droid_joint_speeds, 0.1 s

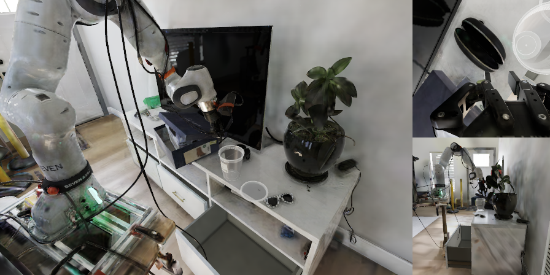R joints -4 29 -18 -129 22 172 -142, 531 -262 670, 19 -18 -96, -97 -21 -15, 34. Camera -203 -629 1168, 73 45 -52, 48 -88 -9

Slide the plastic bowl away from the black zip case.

[-0.12, 0.14, -0.10, 0.26, -0.30, -0.29, -0.45, 0.62]
